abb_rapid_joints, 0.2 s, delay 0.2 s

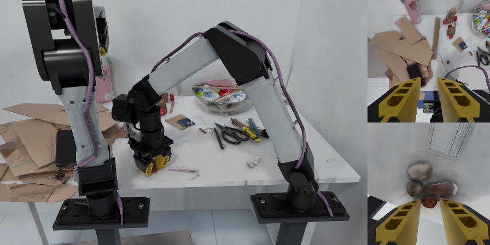R joints 66 122 84 -53 0 27, 158 124 12, -1 0 -100, 62 -78 -1, 34. L joints 12 78 98 -83 6 12, 282 274 316, 48 0 -88, -2 -100 -1, 30. Camera -477 65 509, 88 -4 -48, -4 -100 0
T_ROB_R: MoveAbsJ [65.6,121.5,84.4,-53.2,-0.3,27.3], vmax, fine, tool0;
T_ROB_R: g_MoveTo 33.5;
T_ROB_L: MoveAbsJ [12.1,78.2,98.5,-82.6,5.7,11.9], vmax, fine, tool0;
T_ROB_L: g_MoveTo 30.4;

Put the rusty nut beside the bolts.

T_ROB_R: MoveAbsJ [56.2,127.4,108.9,-70.7,-0.5,19.4], vmax, fine, tool0;
T_ROB_R: g_MoveTo 34.5;
